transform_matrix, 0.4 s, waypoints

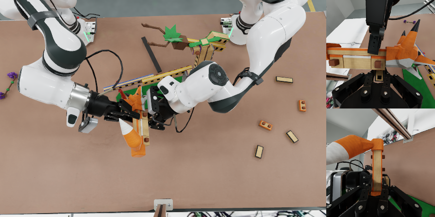R 655 -83 377, 16 78 -60, 13 -62 -78, 31. L 647 -43 308, 13 -63 -76, -99 -9 -9, 31. Camera 867 30 1046, -34 -1 -94, 2 100 -2
right matrix: 0.979 0.128 0.156 0.655 -0.044 -0.618 0.785 -0.083 0.197 -0.775 -0.600 0.377; gripper: 0.031
left matrix: 0.011 -0.992 0.129 0.647 -0.769 -0.091 -0.632 -0.043 0.639 -0.093 -0.764 0.308; gripper: 0.031

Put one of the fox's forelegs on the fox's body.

right matrix: 0.979 0.127 0.157 0.655 -0.045 -0.619 0.784 -0.083 0.197 -0.775 -0.600 0.377; gripper: 0.000
left matrix: 0.012 -0.991 0.133 0.648 -0.767 -0.095 -0.634 -0.041 0.641 -0.094 -0.762 0.313; gripper: 0.000
